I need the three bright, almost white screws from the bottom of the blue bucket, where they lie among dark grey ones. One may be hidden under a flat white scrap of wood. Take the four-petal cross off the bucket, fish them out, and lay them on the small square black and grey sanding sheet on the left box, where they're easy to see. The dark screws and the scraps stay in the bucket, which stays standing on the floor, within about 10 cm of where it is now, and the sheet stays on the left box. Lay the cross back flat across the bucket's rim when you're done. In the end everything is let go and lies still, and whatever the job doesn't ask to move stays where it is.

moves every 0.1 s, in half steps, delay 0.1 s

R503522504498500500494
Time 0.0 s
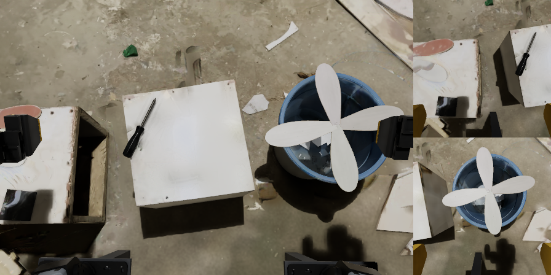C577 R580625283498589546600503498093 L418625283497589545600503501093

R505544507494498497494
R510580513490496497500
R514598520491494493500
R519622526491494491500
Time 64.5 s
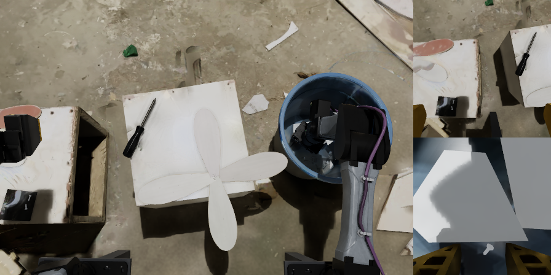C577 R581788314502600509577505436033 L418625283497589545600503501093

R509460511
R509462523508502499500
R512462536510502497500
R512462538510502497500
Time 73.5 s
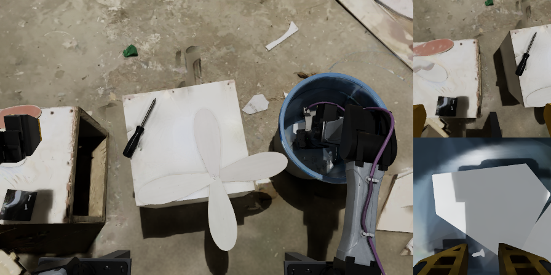C577 R584788314497598517600502504021 L418625283497589545600503501093

R497490457488500501500
R498490468490502501500
R500488482494500499500
R500492482494500501500
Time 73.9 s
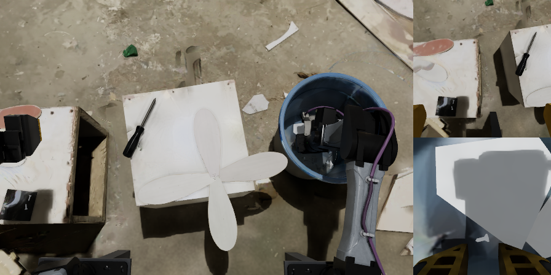C577 R583789310497599515600502504021 L418625283497589545600503501093

R500494482494500501500
R498496484494500501500
R498500484494500501500
R498502484494500501500
R498504484494500501500
R498504484494500501500
R498504484494500501500
R498504484494500501500
R498504484494500501500
R498504484494500499500
R498504484494500499500
R498504484494500499500
R498504484494500501500
R498502486494500501500
R498502486494500501500
R498502486
R498502486
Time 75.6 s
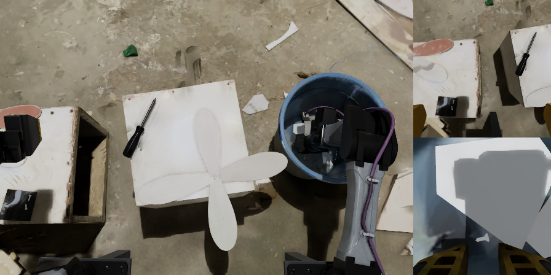C577 R583789310497599514600503504021 L418625283497589545600503501093

R498502486
R498502486
R499502494496500500500
R498502504498500500500
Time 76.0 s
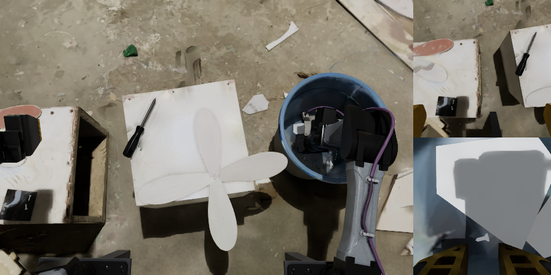C577 R583789310497599514600503504021 L418625283497589545600503501093

R497502508
R498502514504500500500
R502502520508500499500
R501502526510498499500
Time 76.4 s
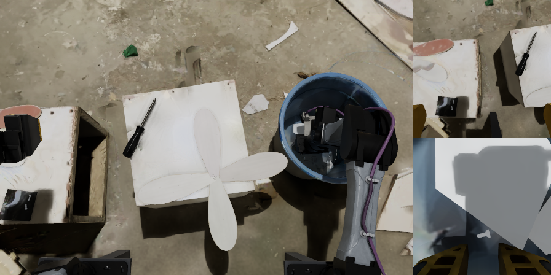C577 R583788309496599511600503503021 L418625283497589545600503501093

R503502529510498497500
R502500532510500497500
R502500534512500497500
R501500538514498498500
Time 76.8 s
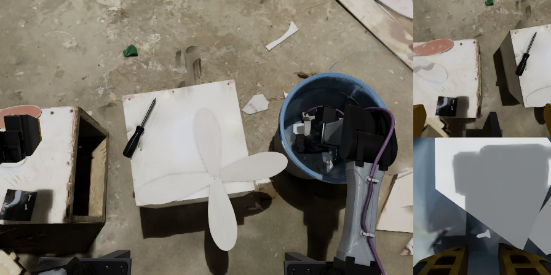C577 R583788309496599510600503503021 L418625283497589545600503501093

R501500538514498498500
R501500538514498498500
R502500536514498498500
R502502536516500498500
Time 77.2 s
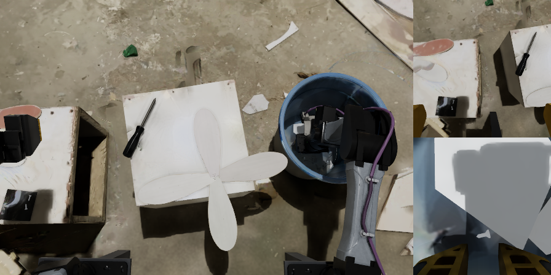C577 R583788309496599510600504503021 L418625283497589545600503501093

R502500536516498498500
R501500538516498498500
R502500536516500498500
R502500536515500496500
R504500537515500496500
R504498537515498496500
R502498536516498498500
R502496536516498498500
R502496536516498498500
R502496536516500498500
R502496536516500498500
R502496536517500496500
R504496537517498496500
R502498536517498496500
R502498536514498498500
R502496534514498498500
R502496536516498498500
R502496536516498498500
R502488536517500496500
R502478536519502496500
R502474536525512495500
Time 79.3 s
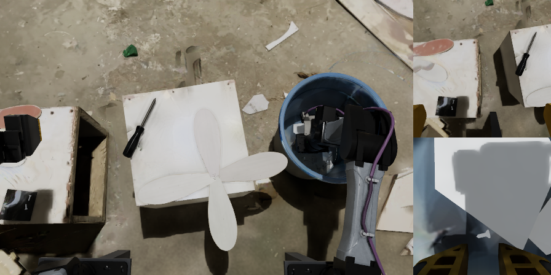C577 R583788309496599510600504503021 L418625283497589545600503501093

R502468536529520493500
R503464539533530494500
R505460543535534494500
R508460551537534494500
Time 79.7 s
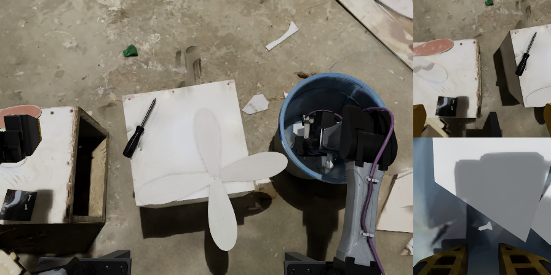C577 R582789307499599516600502496021 L418625283497589545600503501093

R511458560537532496500
R510456564535528496500
R510456564531522496500
R510456566529516495500
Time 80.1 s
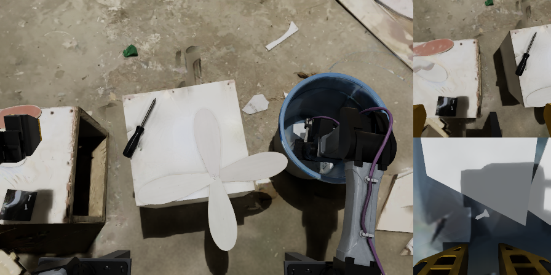C577 R582789306501598522599502484021 L418625283497589545600503501093

R510456566527510495500
R510458564525508495500
R510458566523506495500
R510458566523506495500
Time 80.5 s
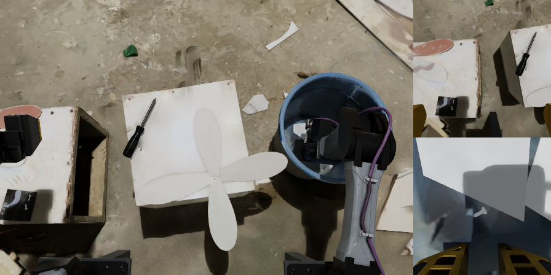C577 R582789306502597523598502480021 L418625283497589545600503501093

R510458566523504495500
R509460561523502497500
R508470551519500496500
R504484531510500497500
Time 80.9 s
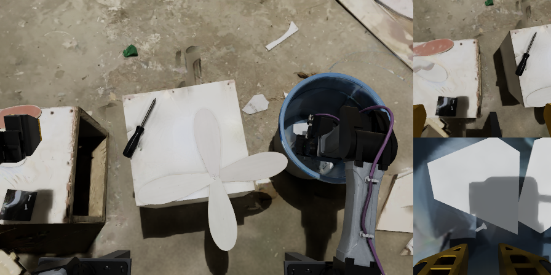C577 R583785311504596529598502478021 L418625283497589545600503501093

R501498508
R500504498
R498504498
R500504498
R500504498
R500504498
R500504498
R500504498
R500504498
R500504496
